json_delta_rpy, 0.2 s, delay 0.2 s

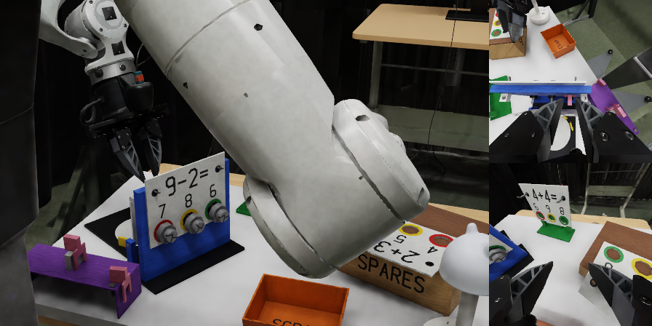R 430 -305 122, 67 26 -70, 28 -96 -9, 61. L 358 -14 184, -21 -40 -89, -88 47 0, 21. Camera -434 -465 611, 86 30 -42, 33 -94 0

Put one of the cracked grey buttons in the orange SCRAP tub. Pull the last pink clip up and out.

{"right": {"position": {"x": -7.3, "y": 15.1, "z": -2.5}, "rotation": {"roll": 0.3, "pitch": -1.3, "yaw": 4.2}, "grip": 0.70}, "left": {"position": {"x": -0.1, "y": 0.3, "z": 0.4}, "grip": 0.25}}
